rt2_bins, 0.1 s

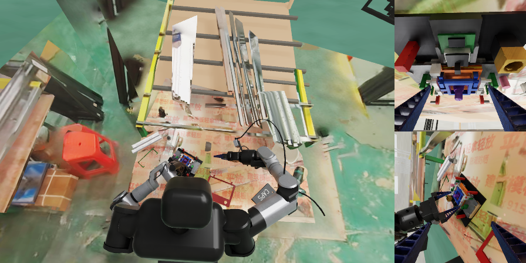R 397 -183 181, 20 83 -52, 16 -56 -82, 103. L 380 45 60, 41 -21 -89, 46 89 1, 98. Camera 10 -49 1379, 42 1 -91, 5 -100 1

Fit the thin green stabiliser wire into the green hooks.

0 128 128 128 128 128 128 1 127 128 132 128 128 128 13
